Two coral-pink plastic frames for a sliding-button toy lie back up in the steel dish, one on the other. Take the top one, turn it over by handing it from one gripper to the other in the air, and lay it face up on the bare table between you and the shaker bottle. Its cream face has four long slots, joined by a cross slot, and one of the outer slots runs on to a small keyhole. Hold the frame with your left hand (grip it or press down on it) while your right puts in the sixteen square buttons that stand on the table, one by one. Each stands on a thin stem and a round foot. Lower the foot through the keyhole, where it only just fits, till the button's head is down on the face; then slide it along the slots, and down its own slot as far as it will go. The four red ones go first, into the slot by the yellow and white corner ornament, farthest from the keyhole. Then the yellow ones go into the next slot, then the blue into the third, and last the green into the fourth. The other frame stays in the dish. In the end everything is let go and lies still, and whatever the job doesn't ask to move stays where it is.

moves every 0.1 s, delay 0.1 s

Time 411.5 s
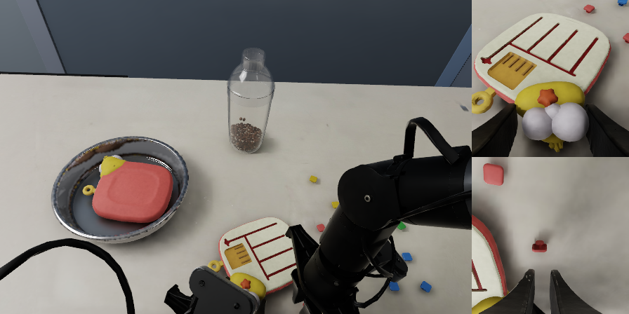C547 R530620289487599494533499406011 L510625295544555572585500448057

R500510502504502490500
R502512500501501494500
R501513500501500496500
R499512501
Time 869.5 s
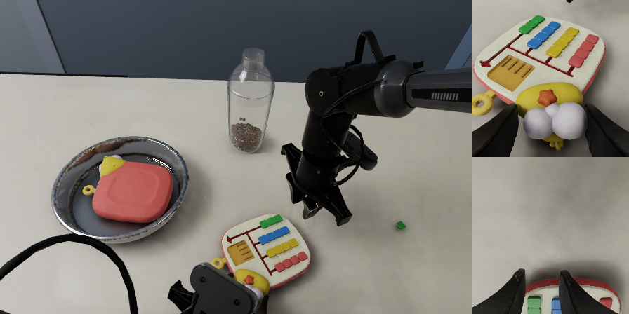C547 R538619330499600497541498409027 L512624296546552572585498447055

R542502503
R543502502
R529502501
R529502500
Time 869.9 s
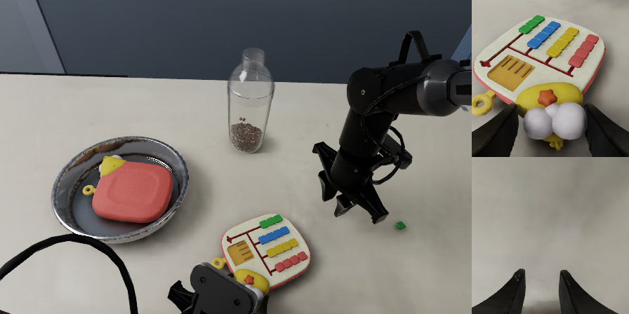C547 R554619332499600499540499408027 L512624296546552572585498447055

R533502498
R540502496500500500500
R531502497
R531502495
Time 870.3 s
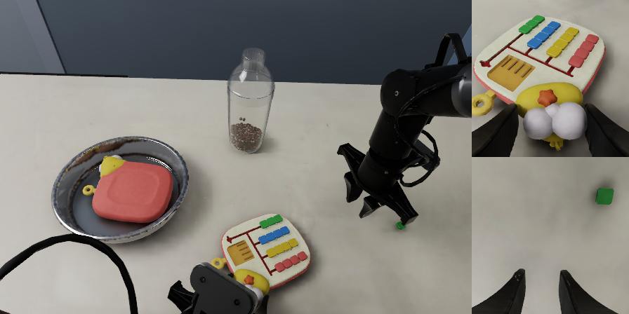C547 R564620331499600499539499408027 L512624296546552572585498447055

R532502493
R534502491501499500500
R528502493
R522502493
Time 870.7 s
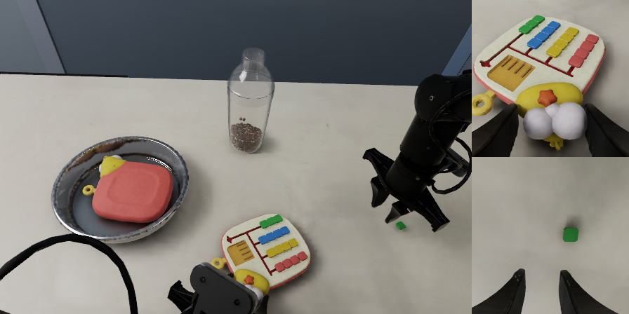C547 R575620329500600499539500408027 L512624296546552572585498447055

R518501494
R516501494
R513501495
R510501496
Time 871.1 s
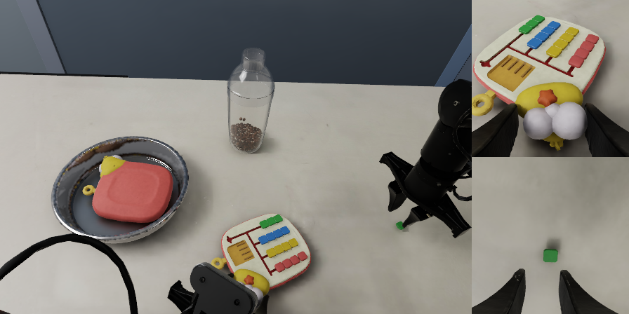C547 R581620327499600500539500408027 L512624296546552572585498447055

R505504497
R501507498
R500509499
R499511498
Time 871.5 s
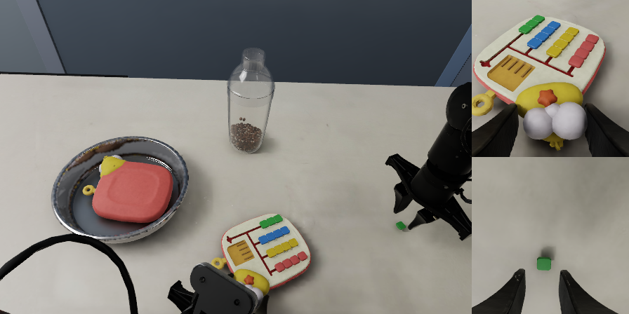C547 R583621327499600501540501408027 L512624296546552572585498447055

R499511498
R499510497
R499508497
R499506497
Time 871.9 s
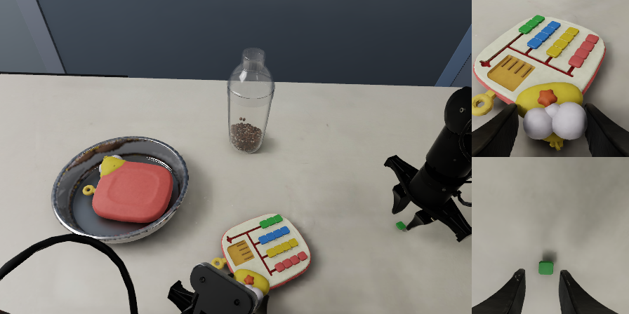C547 R583622328500600502540502408027 L512624296546552572585498447055

R499506496
R499506496
R499506496
R499504497
R499502498
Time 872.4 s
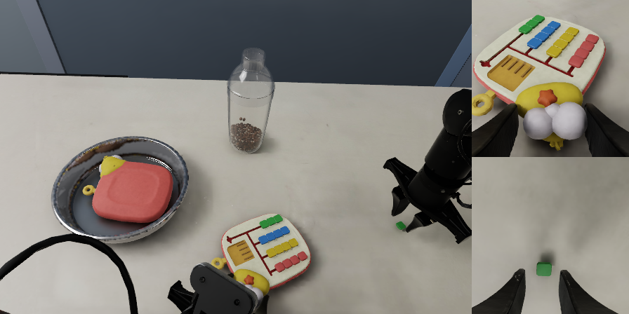C547 R583623327499600500540501408027 L512624296546552572585498447055

R500501499
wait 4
R499504500
R499509501
R500508501
R500504501
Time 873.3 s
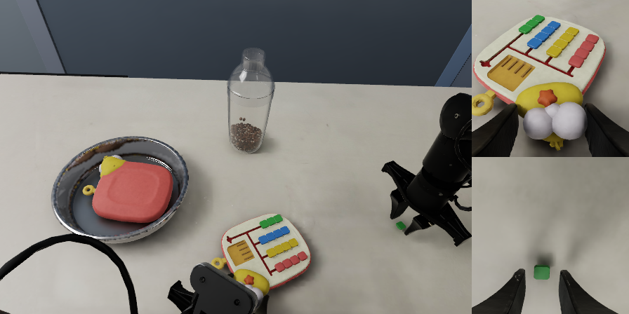C547 R583626327499600499540500408027 L512624296546552572585498447055

R500501501500501500473
R500500501500501500473
R500500501500501500487
R500500501501501500488
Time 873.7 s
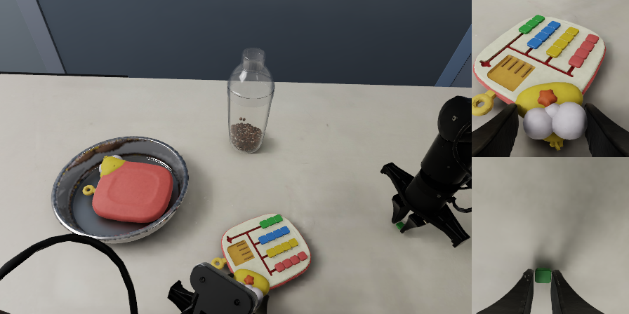C547 R583626327499600500540500408013 L512624296546552572585498447055

R500500501501500500488
R500500501500500500488
R493491503
R487482504
R474482509502500502490
R462483510502499503490
R456486512503499504490
R453487510503500504490
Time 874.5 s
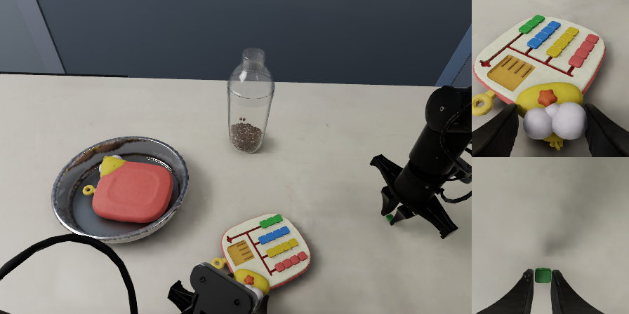C547 R576623329498600501541502409013 L512624296546552572585498447055

R452488508502500504490
R452490505502500504490
R465492503501501503490
R465494500501501503490
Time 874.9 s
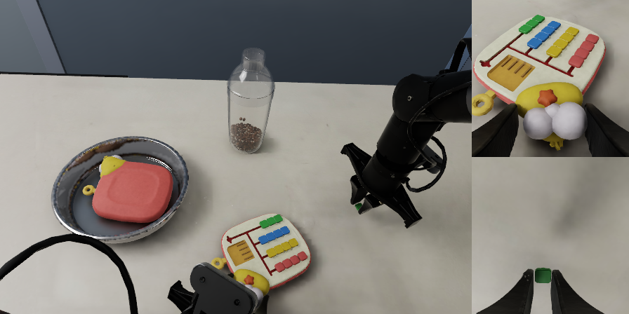C547 R560620332494600505542507409013 L512624296546552572585498447055

R461493499501500504490
R453492499501500504490
R463493500501500503490
R463494498501500503490
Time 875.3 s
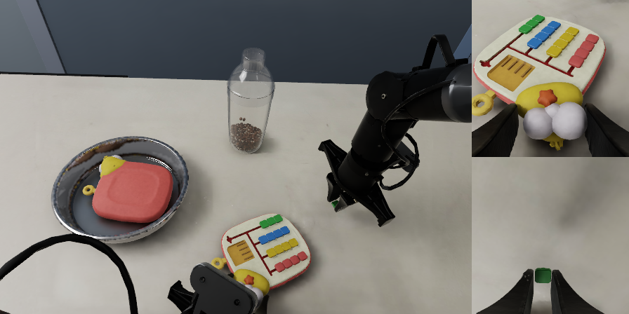C547 R548618333491599506542509410013 L512624296546552572585498447055

R461494495501500503490
R454493493501500504490
R464494495501500504490
R464495494502500504490
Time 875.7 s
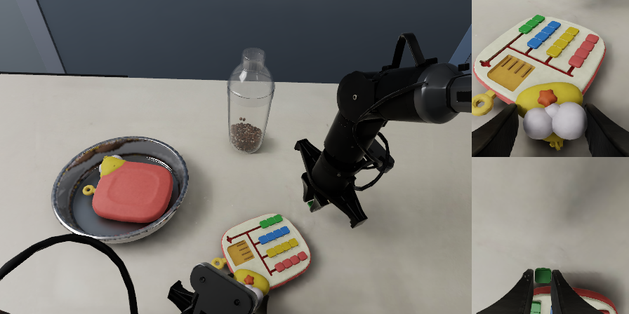C547 R537617330489599507542511410013 L512624296546552572585498447055

R461497492502500504490
R457497490502500504490
R453497488502500504490
R453497486502500504490
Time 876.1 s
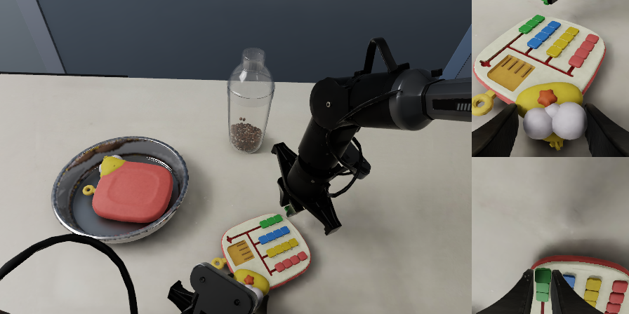C547 R526617327487599508542513410013 L512624296546552572585498447055

R457497487502500504490
R461498487502500504490
R466498487502501504490
R470498488502501504490
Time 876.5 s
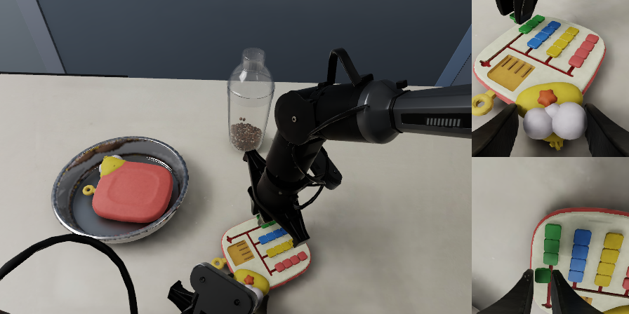C547 R515618323484598510542516411013 L512624296546552572585498447055

R475498490502501504490
R481498492
R484500492
R487501492
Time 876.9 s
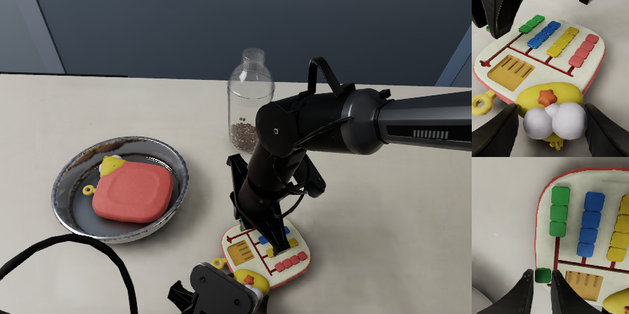C547 R509617321482598512541519411013 L512624296546552572585498447055

R488502492
R488501493
R488501493
R487501493
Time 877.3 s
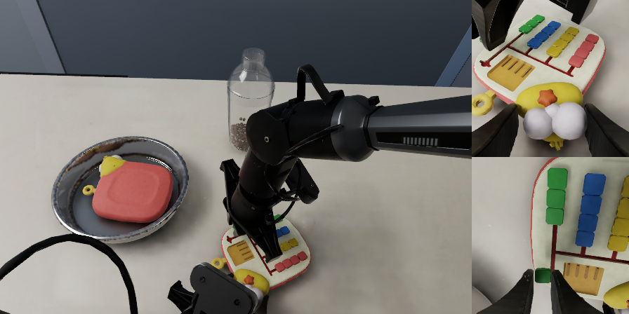C547 R507619319482598512541519411013 L512624296546552572585498447055

R489500495
R491498497
R493497499
R494497500
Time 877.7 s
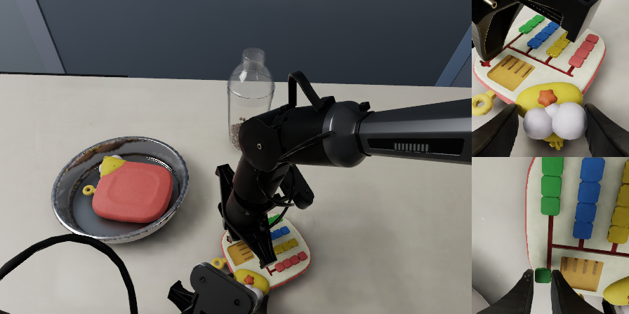C547 R505620317482598511541518410013 L512624296546552572585498447055

R494497500
R494497499
R495497500
R497498499
R499498500
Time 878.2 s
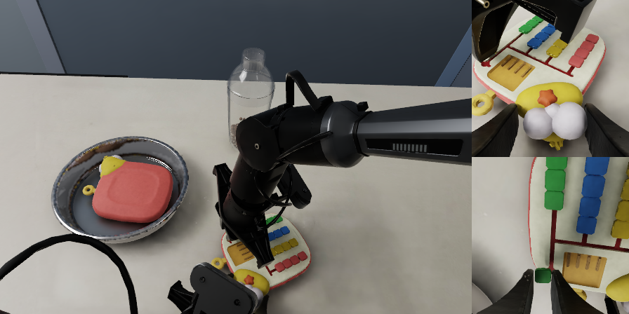C547 R504619317481598512541519411013 L512624296546552572585498447055

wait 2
R498501497
R496503495
R497504495
R499505497
R502506497
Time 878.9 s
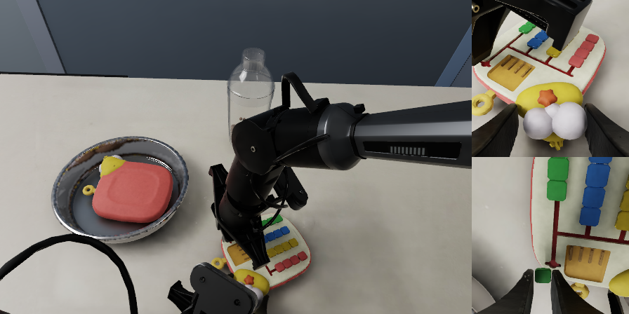C547 R502619317480597513541520411013 L512624296546552572585498447055

R504507496
R506507494
R508507493
R508506493
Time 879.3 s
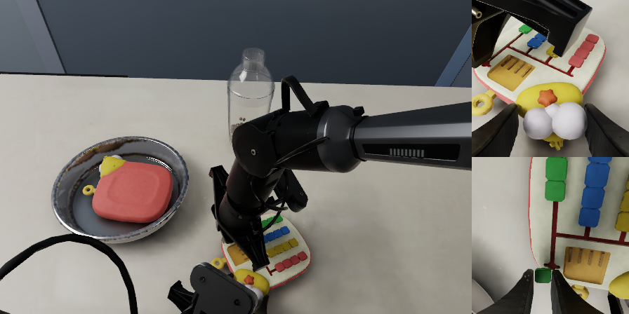C547 R503620316480597513541520411013 L512624296546552572585498447055

R508503493
R507502494
R507502493
R505502495
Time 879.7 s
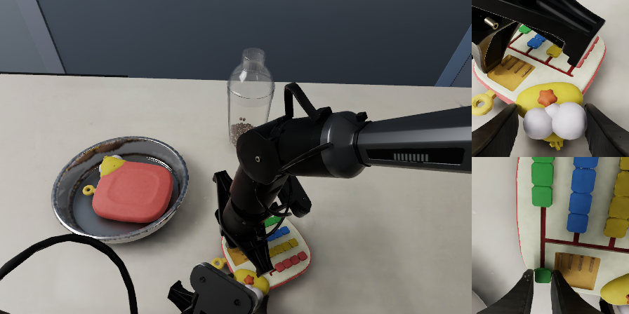C547 R504621315481597513540520411013 L512624296546552572585498447055

R505504495
R504504496494499494490
R504504497489499488490
R504504498485499484490
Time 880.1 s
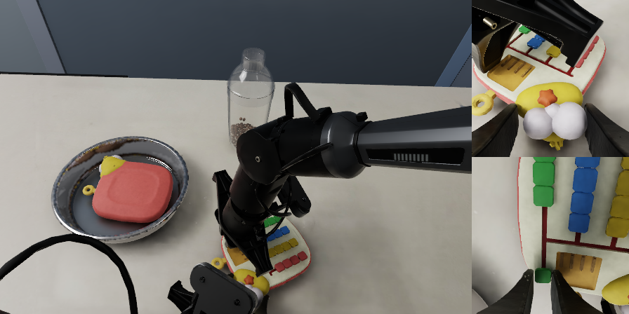C547 R504621316484598510541516410013 L512624296546552572585498447055

R504504499484499483490
R506504499489499488490
R508502501494499493490
R511502501497500496490
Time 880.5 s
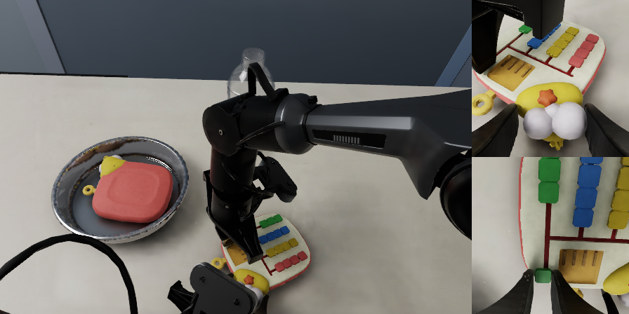C547 R503622316496600497543499410013 L512624296546552572585498447055

R511502502498500497490
R511502502499500497490
R510502501499500497490
R509502500499500497490
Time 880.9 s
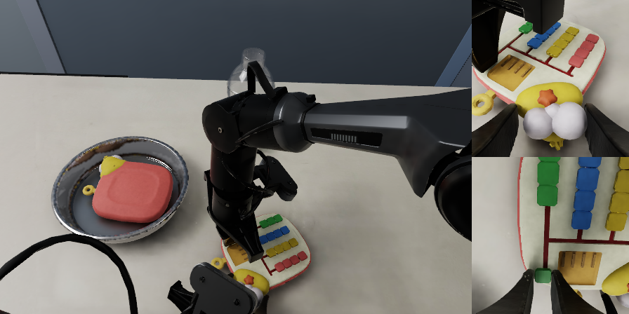C547 R503622316496600497543499410013 L512624296546552572585498447055

R509502500499499497490
R509502500499499497490
R507502500
R505501500
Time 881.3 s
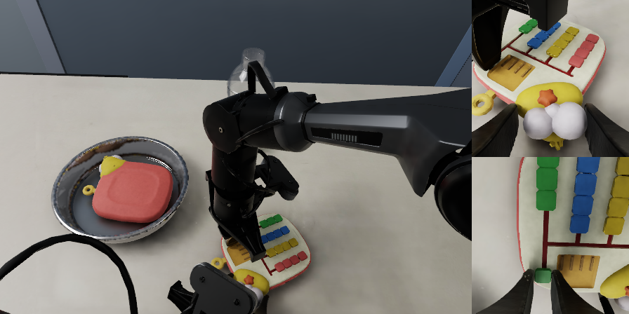C547 R505622316498600496543498410013 L512624296546552572585498447055

R503501500
R502501500
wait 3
R502500503
R503499506
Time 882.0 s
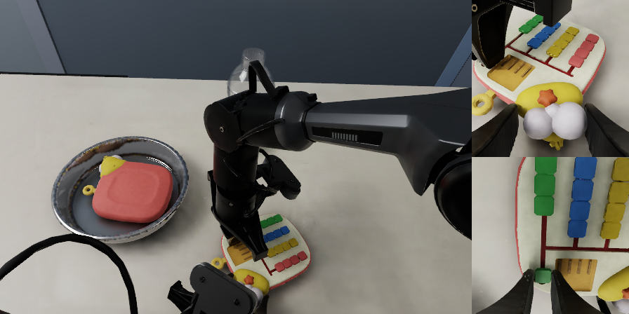C547 R505622316498600496543497410013 L512624296546552572585498447055

R507499509
R510499510
R507499508
R507499508
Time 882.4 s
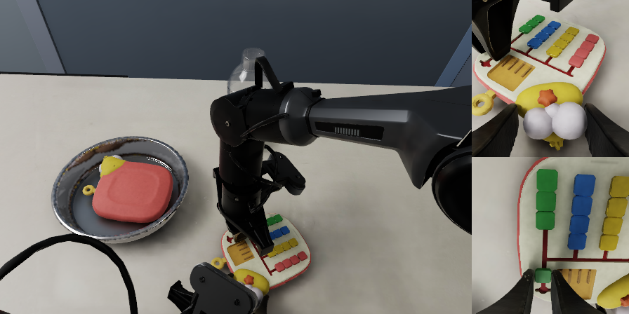C547 R508622318500600494543495410013 L512624296546552572585498447055

R506499508
R507499508
R505499508
R506499507
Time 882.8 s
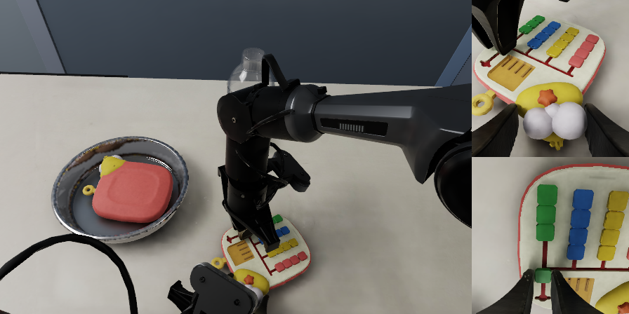C547 R510622319500600493543494410013 L512624296546552572585498447055

R508499507502501502490
R509499507503501502490
R506499505503500502490
R502498504
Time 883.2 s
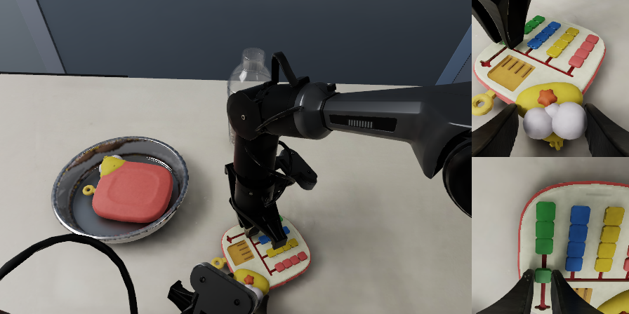C547 R513622321499600494542495410013 L512624296546552572585499447055

R500498503
R500498503
R499498503
R499498502
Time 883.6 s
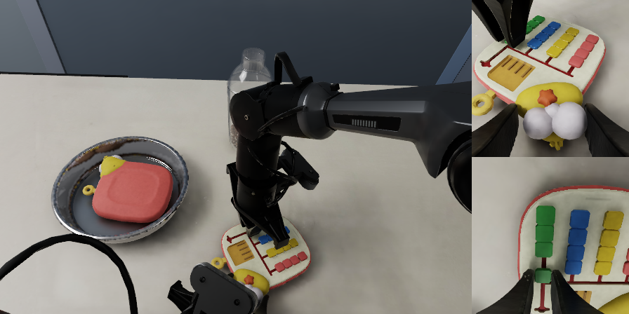C547 R513622321499600494543495410013 L512624296546552572585499447055

R499498502
R499498502
R499498502
R498499501
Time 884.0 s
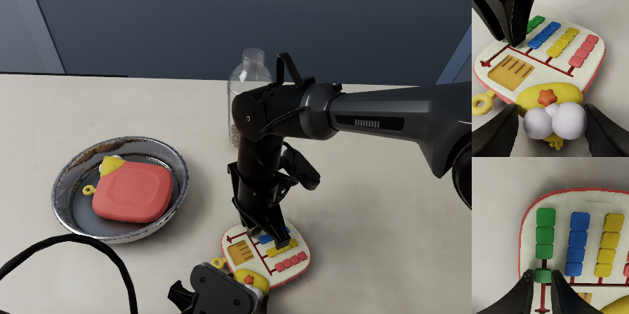C547 R513622321499600495543496410013 L512624296546552572585499447055

R498499501
R498499501
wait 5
R504500501
R508500502
R510500502
R510501502
R508501502
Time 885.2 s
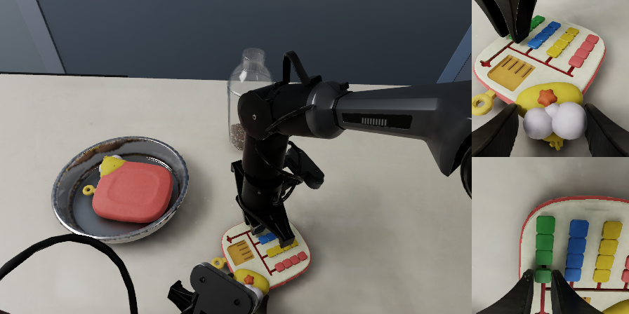C547 R515622322498600496543497410013 L512624296546552572585498447055

R507501502
R506501501
R506501501
R504501500
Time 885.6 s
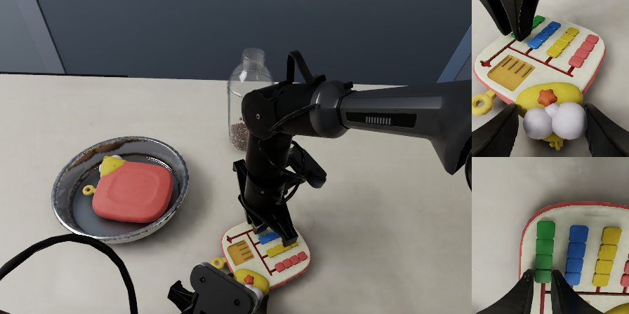C547 R516622322497600496544498410013 L512624296546552572585498447055

R501501498
R500501499499501499514
R500501499499501499510
R500495499499501499507
R501491499
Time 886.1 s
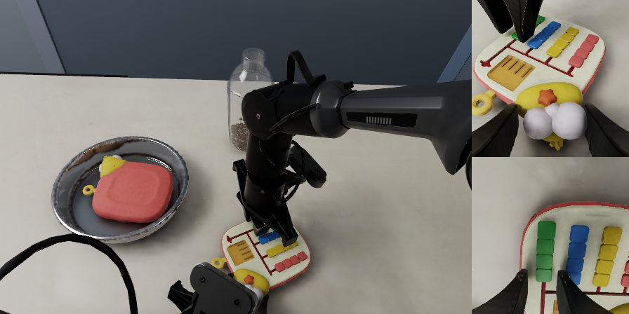C547 R515622322497600497544498410022 L512624296546552572585498447055

R498491491498501499488
R497492483498501499488
R496494482499501499494
R496498479498500499489
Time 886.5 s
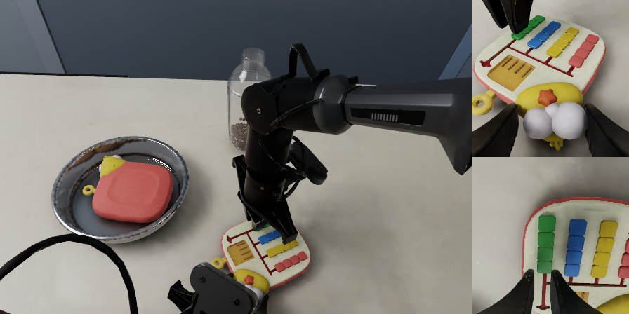C547 R515619321497600497543499410011 L512624296546552572585498447055

R496501481498500499489
R497502484
R496502486
R496501487
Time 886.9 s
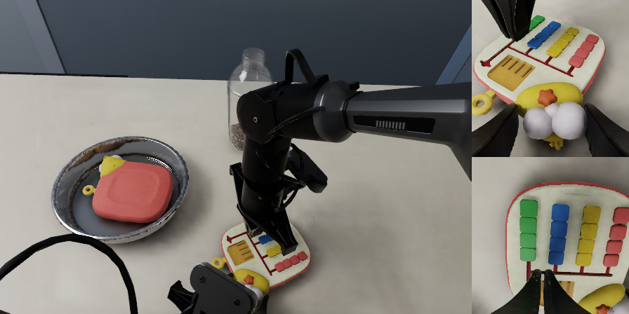C547 R514619317498600497544498410000 L512624296546552572585498447055

R497504489
R497507491
R498507493
R498505494
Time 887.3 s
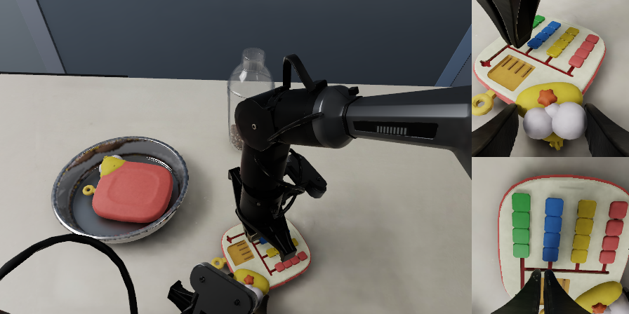C547 R514619316498600497544499410000 L512624296546552572585498447055

R499504494
R499503494
R499503493
R499503494
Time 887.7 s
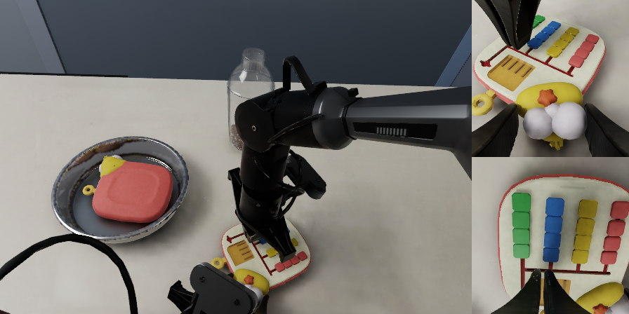C547 R513620315498600497544499410000 L512624296546552572585498447055

R499503495
R500502497
R501502499
R501502499
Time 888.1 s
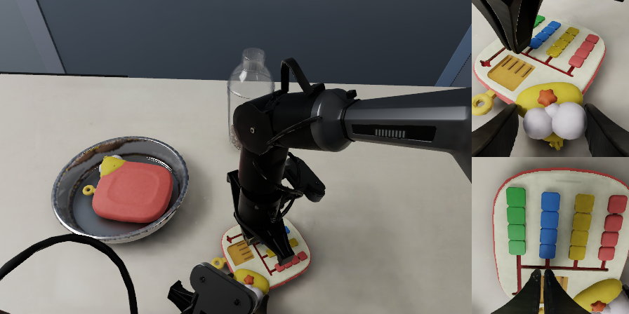C547 R513620314498600497543498410000 L512624296546552572585498447055

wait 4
R502502499
R504505499501500499500
R507505501
R507503505
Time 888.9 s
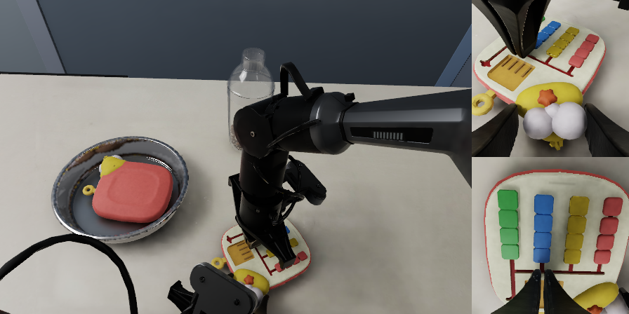C547 R514622313499600495543496410000 L512624296546552572585498447055

R506500507
R507500508
R508500508
R509500508
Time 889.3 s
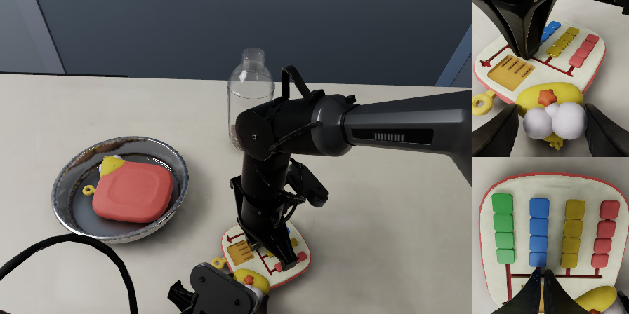C547 R515622313499600495543496410000 L512624296546552572585498447055

R505499506
R501499504
R498498502
R495497501
R497497496
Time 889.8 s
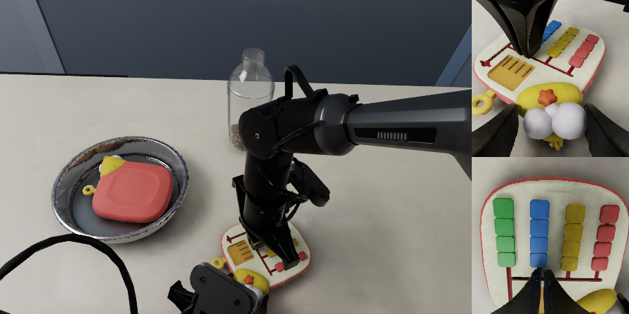C547 R515622313499600495543496410000 L512624296546552572585498447055

R500496491
R503496487
R505497486
R505498491
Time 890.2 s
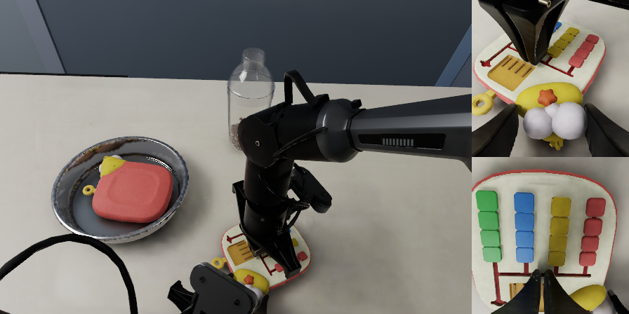C547 R516622310500600495543496410000 L512624296546552572585498447055

R504499496
R504499501
R506500503
R507500504
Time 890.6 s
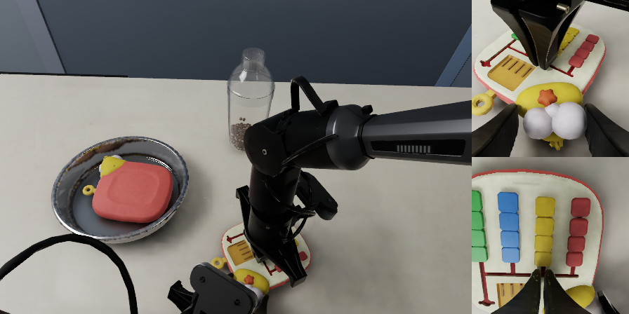C547 R517622308499600496543497410000 L512624296546552572585498447055

R508499504
R509499505
R509499505
R505499503
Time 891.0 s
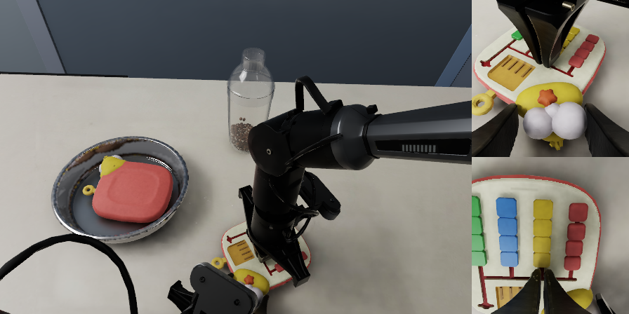C547 R518622308499600496543497410000 L512624296546552572585498447055

R502499502
R499498500
R496497499
R498496494
R500496489
